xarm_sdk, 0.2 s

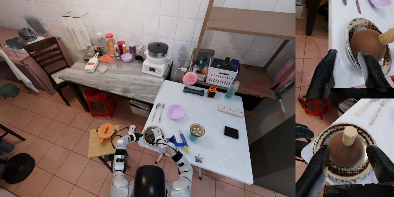R 368 -24 107, 74 30 -61, 37 -93 -1, 52. L 395 85 57, 56 -58 -59, -34 -81 47, 31. Camera -66 -7 1034, 65 4 -76, 4 -100 -2
right.set_servo_cartesian([368.0, -23.6, 107.2, -179.5, -52.6, 21.3])
right.set_gripper_position(619)
left.set_servo_cartesian([394.8, 85.0, 57.4, 141.2, -40.8, 5.1])
left.set_gripper_position(362)

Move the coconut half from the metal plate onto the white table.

right.set_servo_cartesian([395.4, -19.1, 99.1, -179.3, -54.0, 20.3])
right.set_gripper_position(614)
left.set_servo_cartesian([394.9, 85.0, 57.6, 141.1, -40.6, 5.3])
left.set_gripper_position(355)
